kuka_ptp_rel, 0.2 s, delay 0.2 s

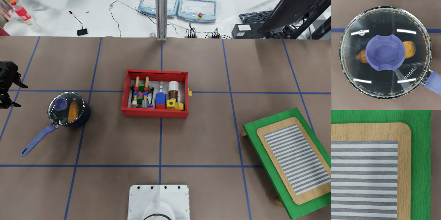R joints 76 -125 129 -80 137 3, 266 -673 246, -3 8 -100, 31 -95 -8, 53. L joints -66 -91 -119 -84 -131 56, 456 530 238, 0 0 -100, -100 0 0, 76. Camera 188 -20 788, 36 -1 -93, 0 -100 1

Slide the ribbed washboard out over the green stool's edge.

R: PTP_REL {A1 -1.98, A2 -0.15, A3 -1.36, A4 3.46, A5 -0.66, A6 2.69}
R: GRIP(87.6)
